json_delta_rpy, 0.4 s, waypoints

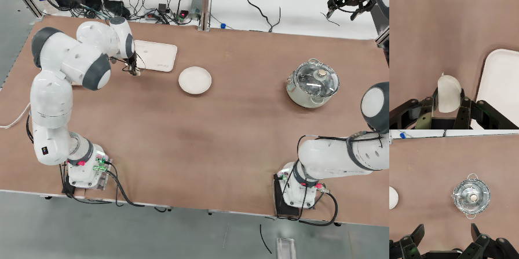R 508 -526 528, 5 0 -100, 0 -100 0, 85. L 528 382 68, -1 1 -100, 99 12 -1, 36. Camera -263 -20 1119, 39 2 -92, 9 -100 2

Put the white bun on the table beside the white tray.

{"left": {"position": {"x": 3.6, "y": 66.8, "z": -4.2}, "rotation": {"roll": -1.0, "pitch": -0.9, "yaw": -0.7}}}
